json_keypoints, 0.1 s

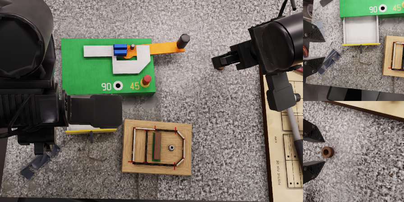R 546 -162 38, 19 16 -97, -64 77 0, 38. L 228 158 127, 1 0 -100, -94 -34 0, 30. Camera 142 55 866, 28 -9 -96, 30 -94 18
{"right": {"points": [523.4, -182.2, 154.1, 564.7, -184.7, 37.7, 527.4, -140.3, 38.0]}, "left": {"points": [227.0, 158.8, 247.0, 204.3, 149.8, 126.9, 251.1, 166.8, 127.1]}}

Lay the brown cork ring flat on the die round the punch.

{"right": {"points": [522.1, -182.5, 145.9, 563.8, -185.5, 29.6, 525.7, -140.1, 29.9]}, "left": {"points": [227.2, 158.6, 247.0, 204.2, 149.5, 126.9, 251.6, 166.9, 127.1]}}
